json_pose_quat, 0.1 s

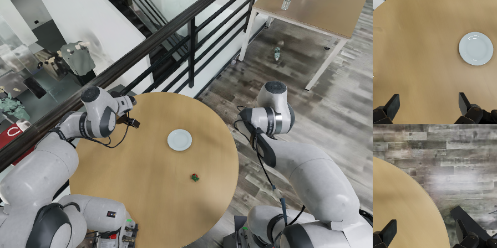R 402 -303 315, 6 -8 -100, -58 -81 3, 89. L 427 312 301, 26 -11 -96, -31 -95 2, 89. Camera -107 -12 1194, 52 4 -85, 6 -100 -1
{"right": {"position": [0.402, -0.303, 0.315], "rotation": [0.028, 0.951, -0.305, 0.040], "gripper": 0.089}, "left": {"position": [0.427, 0.312, 0.301], "rotation": [0.033, 0.978, -0.155, 0.137], "gripper": 0.089}}

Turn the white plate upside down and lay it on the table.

{"right": {"position": [0.415, -0.281, 0.299], "rotation": [0.037, 0.930, -0.366, -0.008]}, "left": {"position": [0.445, 0.290, 0.279], "rotation": [0.045, 0.974, -0.192, 0.115]}}
